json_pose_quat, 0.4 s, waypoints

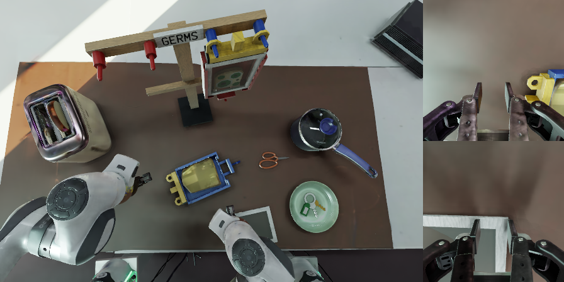R 264 -92 16, -7 -3 -100, 98 20 -7, 36. L 416 250 93, 0 0 -100, 39 -92 0, 36. Camera 470 4 763, 15 -2 -99, 0 -100 2
{"right": {"position": [0.264, -0.092, 0.016], "rotation": [0.018, -0.631, -0.775, 0.033], "gripper": 0.036}, "left": {"position": [0.416, 0.250, 0.093], "rotation": [0.002, -0.980, -0.200, 0.000], "gripper": 0.036}}

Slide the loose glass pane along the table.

{"right": {"position": [0.239, -0.096, 0.014], "rotation": [0.020, -0.596, -0.802, 0.031]}, "left": {"position": [0.416, 0.251, 0.093], "rotation": [0.001, -0.980, -0.198, -0.001], "gripper": 0.035}}
